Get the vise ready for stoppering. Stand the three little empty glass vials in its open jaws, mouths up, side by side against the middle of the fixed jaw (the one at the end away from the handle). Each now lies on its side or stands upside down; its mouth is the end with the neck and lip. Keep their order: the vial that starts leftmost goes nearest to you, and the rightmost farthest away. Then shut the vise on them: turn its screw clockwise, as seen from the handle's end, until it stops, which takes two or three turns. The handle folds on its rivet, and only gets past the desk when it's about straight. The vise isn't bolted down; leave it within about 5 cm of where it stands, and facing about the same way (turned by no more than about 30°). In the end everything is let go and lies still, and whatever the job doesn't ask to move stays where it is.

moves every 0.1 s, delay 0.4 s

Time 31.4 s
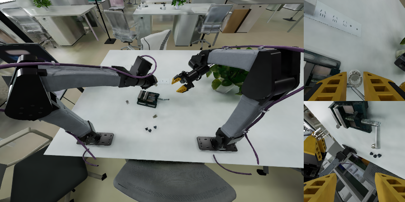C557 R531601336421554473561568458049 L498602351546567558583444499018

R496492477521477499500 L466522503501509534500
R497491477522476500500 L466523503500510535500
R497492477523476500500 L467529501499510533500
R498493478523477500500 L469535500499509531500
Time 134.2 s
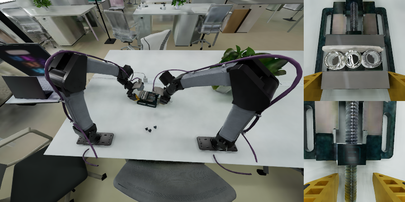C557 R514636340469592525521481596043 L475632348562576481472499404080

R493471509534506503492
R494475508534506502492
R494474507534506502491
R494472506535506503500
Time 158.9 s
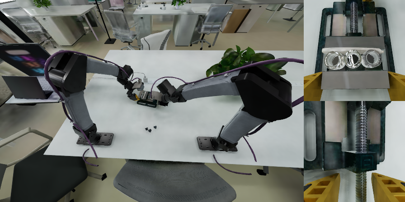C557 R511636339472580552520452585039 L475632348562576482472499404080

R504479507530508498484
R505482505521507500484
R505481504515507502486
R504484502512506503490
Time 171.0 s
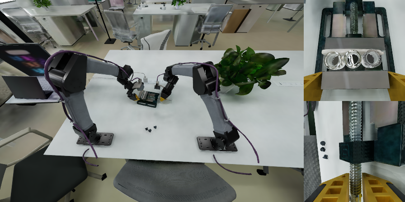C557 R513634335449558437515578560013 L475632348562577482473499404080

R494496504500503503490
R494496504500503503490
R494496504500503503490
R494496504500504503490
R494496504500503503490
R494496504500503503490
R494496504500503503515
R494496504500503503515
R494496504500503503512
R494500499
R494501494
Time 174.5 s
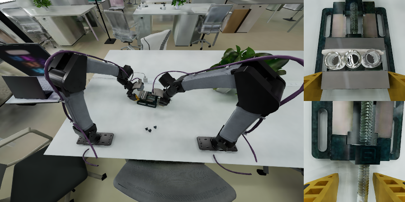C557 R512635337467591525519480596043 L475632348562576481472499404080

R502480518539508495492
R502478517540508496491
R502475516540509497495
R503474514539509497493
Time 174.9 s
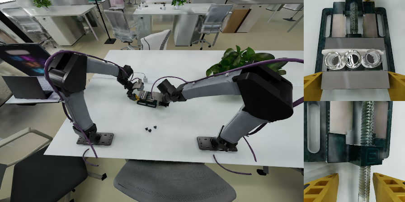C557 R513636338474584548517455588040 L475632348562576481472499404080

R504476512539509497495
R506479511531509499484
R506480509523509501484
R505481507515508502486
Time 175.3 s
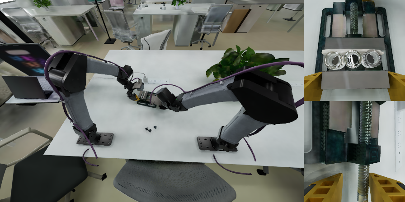C557 R513635339479568570514431571029 L475632348562576481472499404080

R505485504512507502490
R505485504511507503495
R505485504511507503495
R502479508504506507495
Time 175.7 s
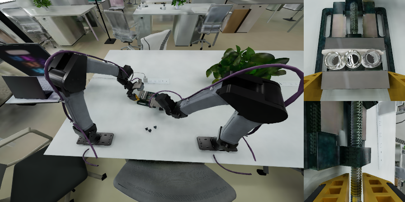C557 R513634341481555581512419558013 L475632348562576481472499404080

R498474512497506511490
R496474511489505513490
R495475511484504514490
R495478511483504513490
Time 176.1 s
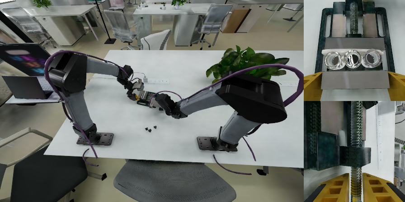C557 R513634341481555581512419558013 L475632348562576481472499404080

R495481511483503512490
R495485510483503511490
R495488510483503510490
R495490509483503509490
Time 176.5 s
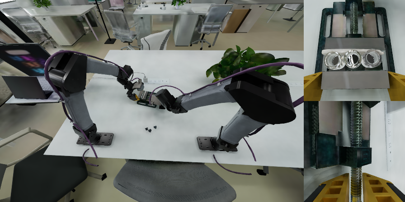C557 R513634341478571567516435574013 L475632348562576481472499404080

R495491509483502509490
R496492508483502508490
R496493507482502508490
R496494506482501507490
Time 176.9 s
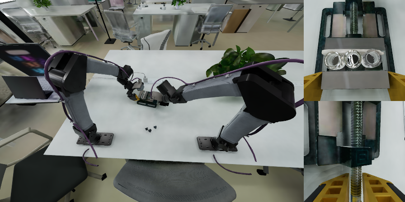C557 R513635340473585546520458589013 L475632348562576481472499404080

R496495505481500507490
R497496504481499507490
R497496503481499506490
R498497502481499506490
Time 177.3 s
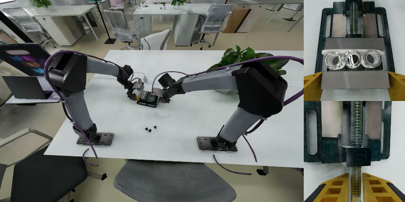C557 R512635339467592523522484596013 L475632348562576481472499404080

R499497501481499506490
R499497500481499505490
R499497499480499505490
R500497498479499505490
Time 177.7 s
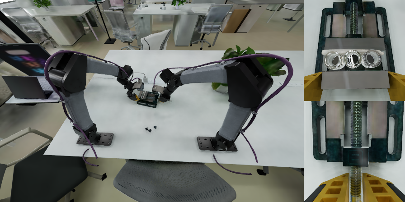C557 R512635338461592498523512597013 L475632348562576481472499404080

R500497497479499505490
R500497496478499505490
R501496496478499505490
R500496496478499506490
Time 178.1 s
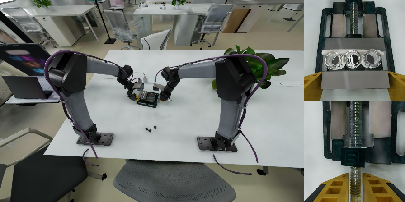C557 R512635337455586476521537591013 L475632348562576481472499404080

R501496495477499506490
R500496497477500506490
R499497499476501506490
R500497499484501504490
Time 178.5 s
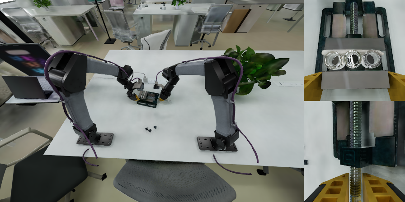C557 R512634337450574456519559578013 L475632348562576481472499404080

R500498500491501502490
hold
hold
hold
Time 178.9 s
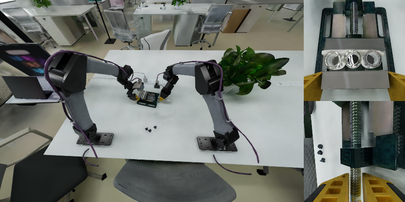C557 R511634336446558439515578561013 L475632348562576481472499404080

hold
hold
hold
hold
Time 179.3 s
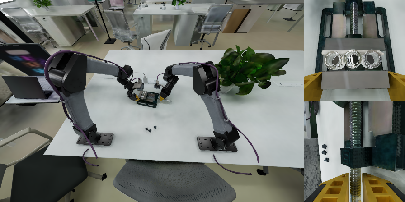C557 R511634336446557438515579560013 L475632348562576481472499404080

hold
R500499501500500500515
R500499501500500500515
R500499500500500500512
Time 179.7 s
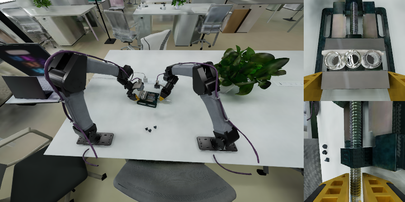C557 R511634336446557438515579559013 L475632348562576481472499404080

R501504494
R500506490499497497500
R500506489499497497500
R499505489506496494505
R498504488514496492505
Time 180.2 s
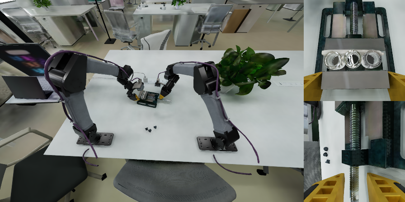C557 R512632339442555441514579560026 L475632348562576481472499404080

R498502490522496490507
R496495496529496490505
R493496502533496490506
R495501506534497490500
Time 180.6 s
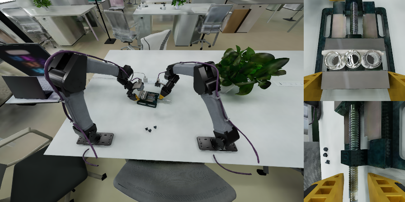C557 R512634338442556441515579560031 L475632348562576481472499404080

R497505508534499489500
R498506510534500489500
R497502513535501490500
R496499515536502490500
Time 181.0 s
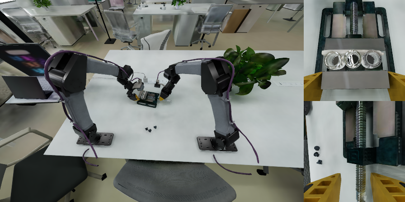C557 R511631336446571454517562576038 L475632348562576481472499404080

R496497516537502491500
R496495517537503491500
R496494518537504492505
R496492520538505492505
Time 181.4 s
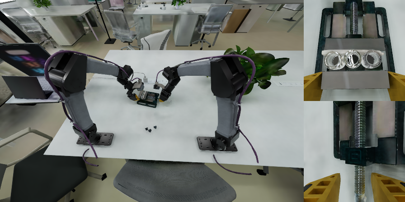C557 R511633337451583473521541589038 L475632348562576481472499404080

R497489520538506493500
R497486521539506493500
R497484521539506494500
R497482521540506494500
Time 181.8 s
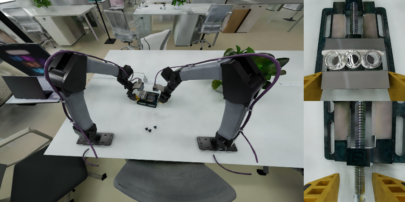C557 R512634337458590495523516596043 L475632348562576481472499404080

R497480521540507495500
R498477520540507495500
R498474520541508496500
R499472520541508496500
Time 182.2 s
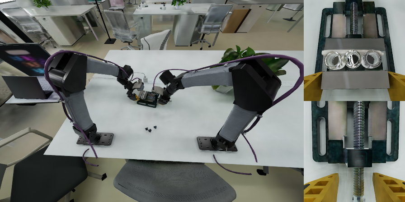C557 R512635338464591519523489597043 L475632348562576481472499404080

R501475518541508495492
R502479517541508494492
R504476515542509495491
R504473514542509496495
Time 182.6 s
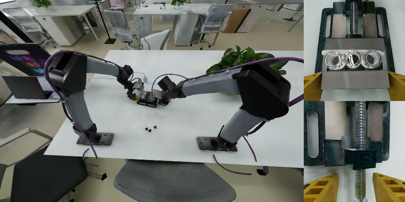C557 R511635339470586542522463590043 L475632348562576481472499404080

R505473512541509496493
R506474510540509496495
R507478509532509497484
R507479507524508499484
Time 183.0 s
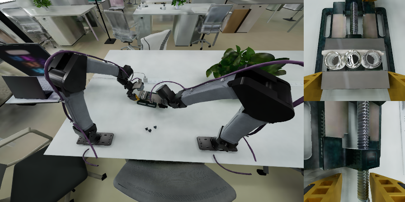C557 R512636340476573564518439577031 L475632348562576481472499404080

R506478506517508502487
R506482503514507502490
R506482502513508503495
R506482502513508503495
